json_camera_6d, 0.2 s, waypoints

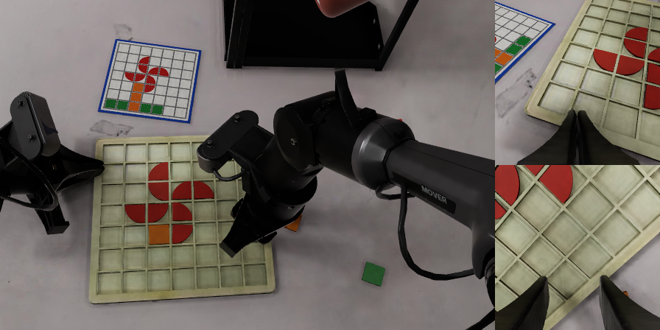R 13 65 726, -24 39 89, 64 -63 45, 38. L -197 5 751, 70 -1 71, 40 83 -39, 0. Camera 702, 10 -45 -89
{"right": {"position": [0.013, 0.065, 0.726], "rotation": [-0.732, -0.674, 0.101, 0.638, -0.626, 0.448], "gripper": 0.038}, "left": {"position": [-0.197, 0.005, 0.751], "rotation": [0.587, -0.560, -0.586, 0.402, 0.829, -0.390], "gripper": 0.000}}

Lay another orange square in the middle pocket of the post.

{"right": {"position": [0.039, 0.055, 0.730], "rotation": [-0.815, -0.579, -0.013, 0.517, -0.737, 0.435], "gripper": 0.038}, "left": {"position": [-0.209, 0.027, 0.766], "rotation": [0.633, -0.584, -0.508, 0.412, 0.810, -0.417], "gripper": 0.000}}
